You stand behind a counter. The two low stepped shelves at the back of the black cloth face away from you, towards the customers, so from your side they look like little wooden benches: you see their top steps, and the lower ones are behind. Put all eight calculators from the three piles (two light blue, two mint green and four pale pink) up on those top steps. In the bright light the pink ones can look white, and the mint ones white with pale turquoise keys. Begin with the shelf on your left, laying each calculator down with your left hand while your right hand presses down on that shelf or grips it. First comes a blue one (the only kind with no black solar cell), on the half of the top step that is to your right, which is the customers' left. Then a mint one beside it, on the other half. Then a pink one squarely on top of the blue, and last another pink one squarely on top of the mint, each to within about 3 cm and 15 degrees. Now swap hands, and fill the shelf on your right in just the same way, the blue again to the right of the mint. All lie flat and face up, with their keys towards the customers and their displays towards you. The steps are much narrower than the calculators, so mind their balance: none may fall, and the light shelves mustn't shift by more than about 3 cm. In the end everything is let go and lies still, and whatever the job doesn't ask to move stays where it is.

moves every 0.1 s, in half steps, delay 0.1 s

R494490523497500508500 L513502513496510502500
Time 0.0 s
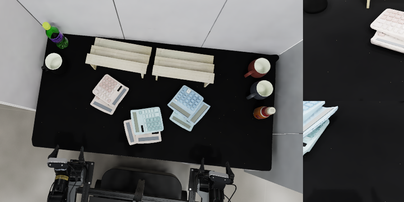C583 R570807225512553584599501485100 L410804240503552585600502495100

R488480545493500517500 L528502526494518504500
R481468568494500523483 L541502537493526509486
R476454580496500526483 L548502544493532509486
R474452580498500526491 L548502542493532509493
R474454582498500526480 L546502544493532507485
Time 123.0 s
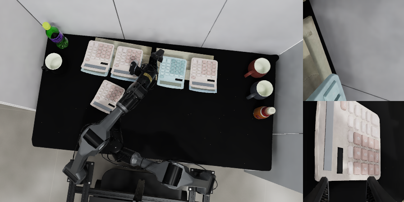C583 R451830278476562575531432566029 L507808340540552575525415546099

R478510496 L500528496492498505500
R482510497 L498528496492498505500
R484510497502502498500 L498530496492498505500
R490508497 L500530496494498504500
R494504496 L498528496492498505500
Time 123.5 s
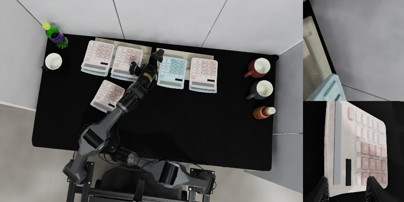C583 R447832278476562575532432567029 L507808340540552575525415546099

R498502496 L500530496492500505500
R498500496 L500530496492500505500
R498500496 L500528496494500504500
R498500496 L498530496494498504500
R498500496 L498530496492498505500
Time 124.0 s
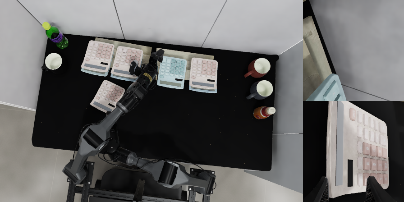C583 R447832278477562575532432566029 L507808340540552575525415546099

L498530496492498505500
L498530496492500505500
L500530496492498505500
L498528496492498505500
R497518512 L498528496492498505500
R496534520 L498530496492498505500
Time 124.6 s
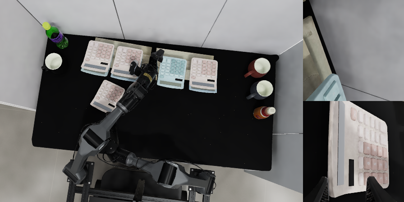C583 R446833277477562575532432566029 L507808340540552575525415546099

R496542524 L498530496492498505500
R496538526500498504500 L498530496492498505500
R492526527 L500530496492498505500
R492520523 L500530496492498505500
R491518519 L498528496492498505500
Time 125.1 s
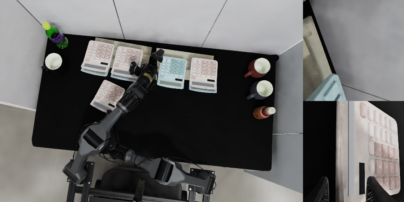C583 R446841281478562576532431565029 L507808340540552575525415546099

R491514519 L500528496492500505500
R493506515 L500530496492498505500
R493506513 L498530496492498505500
R493508513 L498530496492498505500
R493506513 L500530496492498505500
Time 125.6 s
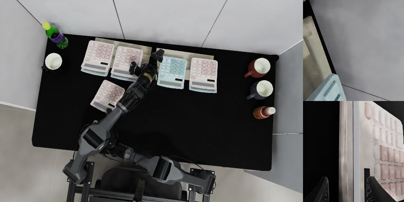C583 R445843283478562576532432565029 L507808340540552575525415546099

R495506508 L500530496492498505500
R496504506 L498528496492498505500
R496502504498498502472 L498530496492498505500
R496500504498498502472 L500530496492498505500
R496500504498498502486 L498528496492498505500
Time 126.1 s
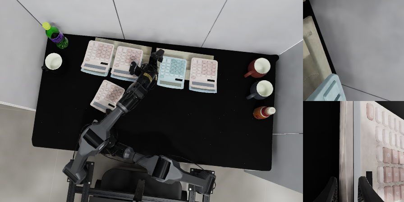C583 R444844283478562576532432565015 L507808340540552575525415546099

R496500504498498502487 L498528496492498505500
R496500504498498502487 L500530496492498505500
R498500504 L498530496492498505500
L498530496492498505500
L500530496492498505500
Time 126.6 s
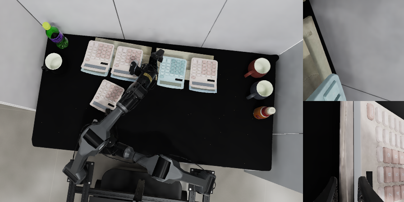C583 R444844284477562575532432566015 L507808340540552575525415546099

L498530496492498505500
L498530496492498505500
L498530496492498505500
L498528496492498505500
L498530496492498505500
R502492498 L498528496492498505500
R502484498 L498528496492498505500
R525468488506502506490 L498530496492498505500
R548452478515504509490 L498528496492498505500
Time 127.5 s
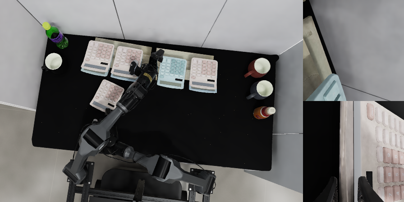C583 R445843283476563574533433567015 L507808340540552575525415546099

R564444469519506511490 L498530496492498505500
R565440465521504512490 L498530496492498505500
R559442461521502512490 L498528496492498505500
R563444461519504509490 L498530496492498505500
R567444463518506503490 L498530496492498505500
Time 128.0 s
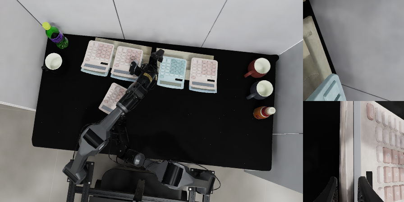C583 R459837276474555579540431561015 L507808340540552575525415546099

R571442464520508500490 L498530496492498505500
R552452478518508501490 L498530496492498505500
R550450478516508499490 L498528496492498505500
R558446471516506497490 L498530496492498505500
R569440464516506497490 L498530496492498505500
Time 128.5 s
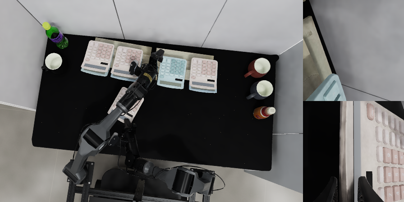C583 R469831270477551583542428556015 L507808340540552575525415546099

R552452476514506497490 L498530496492498505500
R554450478512508497490 L498528496492498505500
R562448475512506497490 L498530496492498505500
R574442470514506495490 L498530496492498505500
R557454479512506495490 L498528496492498505500
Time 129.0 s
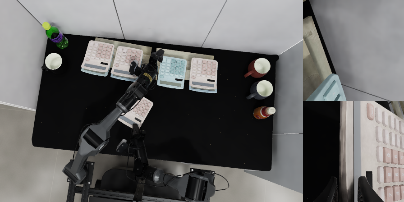C583 R482822263479548585543426552015 L507808340540552575525415546099

R569440482511506493490 L498530496492498505500
R587424481511504491490 L498530496492498505500
R604404494511506487490 L498528496492498505500
R609396505509508483490 L498530496492498505500
R602402524502508478490 L498530496492498505500
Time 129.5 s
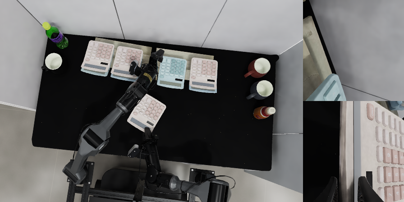C583 R497808260482546587541423549015 L507808340540552575525415546099

R599410536498508474490 L500530496492498505500
R586420549492508475490 L498528496492498505500
R577428554490506475490 L498530496492498505500
R567440559488502477490 L500530496492498505500
R559448559486500479490 L498528496492498505500
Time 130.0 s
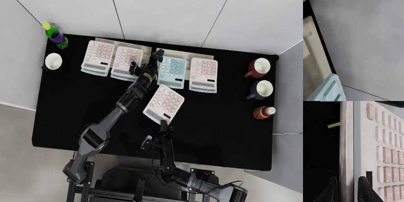C583 R513795268493554584533422553015 L507808340540552575525415546099

R538462543491498487490 L498530496492498505500
R532466546489494489490 L500530496492498505500
R535470555487492491490 L498528496492498505500
R524476546491492491490 L500530496492498505500
R524482550491488493490 L500530496492498505500
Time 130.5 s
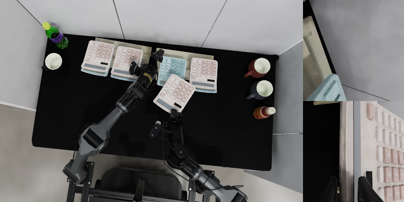C583 R524788280499564577527426562015 L507808340540552575525415546099

R527484560490488495490 L498530496492498505500
R520486549492488497490 L500528496492498505500
R518490551492486499490 L500528496492498505500
R521492561490484503490 L498530496492498505500
R524498570490478505490 L498530496492498505500
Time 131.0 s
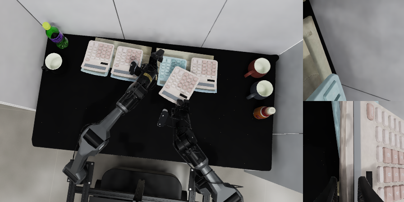C583 R529788289496570571523432569015 L507808340540552575525415546099

R520502573491474509490 L498528496492498505500
R512510569495470514490 L498530496492498505500
R505512564499470516490 L498530496492498505500
R498504544503476514490 L498528496492498505500
R491504537505478514490 L500530496492498505500
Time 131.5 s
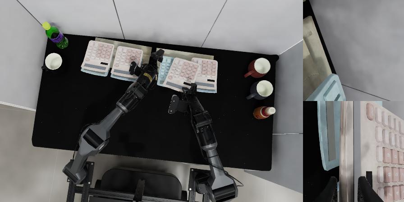C583 R534793302477576561516441579015 L507808340540552575525415546099

R489504533507480513490 L498530496492498505500
R489504533507482513490 L498528496492498505500
R490502529507486511490 L500530496492498505500
R490502521507488509490 L498530496492498505500
R489500517507490509490 L500528496492498505500
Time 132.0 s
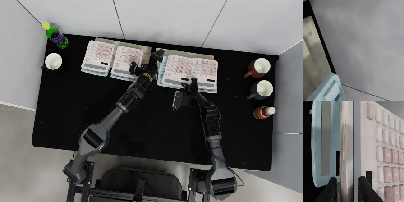C583 R533796307465573559512441580015 L507808340540552575525415546099

R489502515507490509490 L498528496492498505500
R489506513505492510490 L498528496492498505500
R489512513505492508490 L498530496492498505500
R491510509504492506490 L498530496492498505500
R494504506502496504490 L498528496492498505500
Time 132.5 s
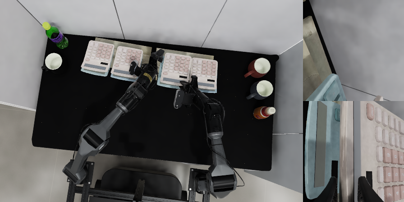C583 R532798309457569558512440579015 L507808340540552575525415546099

R494500504 L498530496492498505500
R496498502 L498530496492498505500
R496496502 L498530496492498505500
R496496502 L498530496492498505500
R496496502 L500528496492498505500
R496496502 L500528496492498505500
R498498502 L498530496492498505500
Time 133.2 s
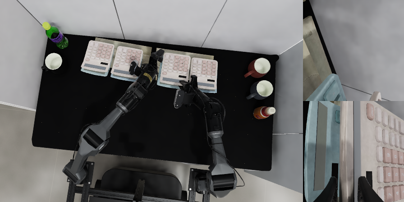C583 R531798310456568558512440579015 L507808340540552575525415546099

L498528496492498505500
L498530496492498505500
R488512505 L498530496492498505500
R483524507504500500490 L500530496492498505500
R481530508 L498528496492498505500
R484534503 L498528496492498505500
R490532501 L500530496492498505500
R496528500 L498528496492498505500
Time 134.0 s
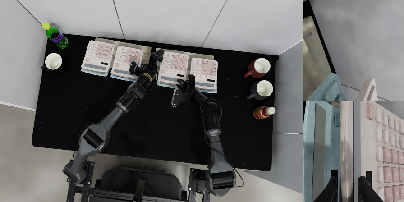C583 R529802311457567560513438578015 L507808340540552575525415546099

R498524498 L498528496492498505500
R498524496502498500490 L498530496492498505500
R498524496 L498530496492498505500
R498522496 L498528496492498505500
R500516496 L500530496492498505500
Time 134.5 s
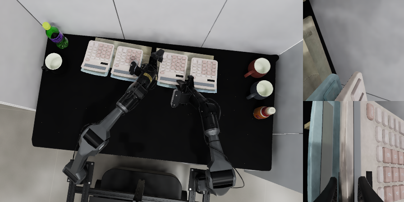C583 R529806312456566561512437577015 L507808340540552575525415546099

R500514496 L498530496492498505500
R500512496 L498528496492498505500
R500510496 L498530496492498505500
R500508496498500498514 L500530496492498505500
R500508496498500498509 L498530496492498505500
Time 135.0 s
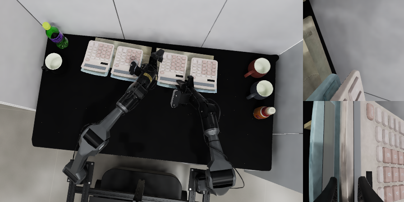C583 R529807312456566561513437577015 L507808340540552575525415546099

R500508496498500498506 L498530496492498505500
R498508494 L498530496492498505500
R497508492 L500528496492498505500
R500506494 L498530496492498505500
R500504496 L498530496492498505500
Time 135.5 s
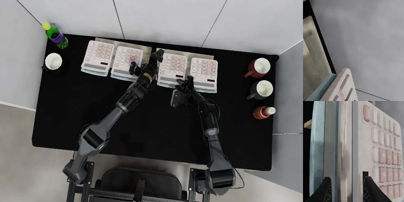C583 R529808312457566561512437577024 L507808340540552575525415546099

L498528496492498505500
L498530496492498505500
L498530496492498505500
L498530496492498505500
L500530496492498505500
L498530496492498505500
L498530496492498505500
L500530496492498505500
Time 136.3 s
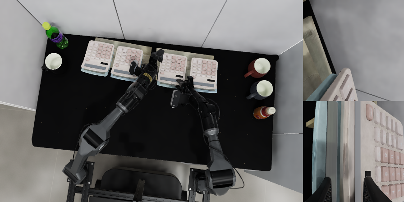C583 R529808312457566561512437577024 L507808340540552575525415546099

L498528496492498505500
L498528496492498505500
R504494494 L498530496492498505500
R507490489 L498530496492498505500
R513480481 L498530496492498505500
R518474478 L498530496492498505500
R531462461 L500504498496500502500
R546450446 L500478500500500500500
